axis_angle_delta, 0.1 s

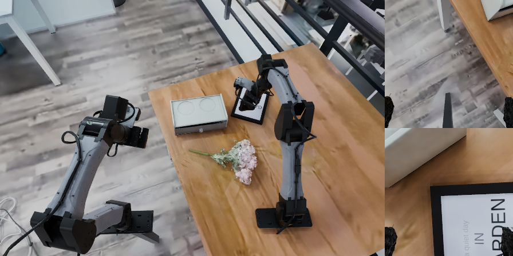R 489 -206 91, 5 39 -92, 90 -42 -12, 89. L 256 245 220, 39 -9 -91, -22 -98 1, 94. Camera -143 29 952, 51 0 -86, -2 -100 -2

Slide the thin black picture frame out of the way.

right position: 3.0 -1.4 0.2; rotation: 0.69 -0.70 0.18 8.4; gripper: 9.0
